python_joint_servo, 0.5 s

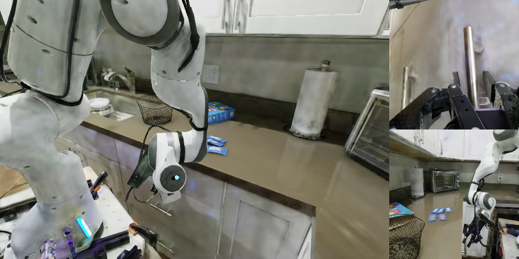R joints -55 34 33 -155 93 144 -59, 329 64 -115, 32 73 -60, 74 20 64, 33. Camera -19 -499 430, 63 64 -44, 72 -70 2
arm.servo_j([-0.959, 0.591, 0.572, -2.704, 1.618, 2.511, -1.023])
arm.gripper.move(0.033)

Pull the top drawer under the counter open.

arm.servo_j([-0.962, 0.585, 0.565, -2.725, 1.594, 2.531, -0.996])
arm.gripper.move(0.016)
